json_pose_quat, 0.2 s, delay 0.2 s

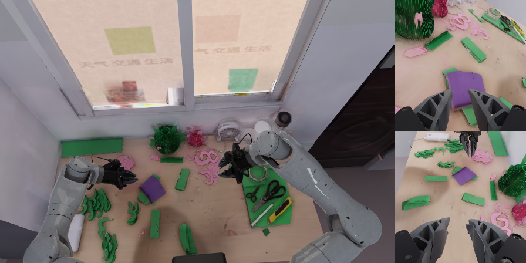R 398 -111 275, 4 61 -79, 100 -5 1, 29. L 459 256 93, 10 -74 -67, -84 -43 34, 21. Camera 20 5 1246, 50 -3 -87, -6 -100 0
{"right": {"position": [0.398, -0.111, 0.275], "rotation": [0.221, -0.685, -0.652, -0.236], "gripper": 0.029}, "left": {"position": [0.459, 0.256, 0.093], "rotation": [0.333, 0.811, -0.419, 0.236], "gripper": 0.021}}

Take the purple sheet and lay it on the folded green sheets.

{"right": {"position": [0.398, -0.110, 0.275], "gripper": 0.030}, "left": {"position": [0.459, 0.255, 0.103], "rotation": [0.334, 0.810, -0.419, 0.237], "gripper": 0.022}}
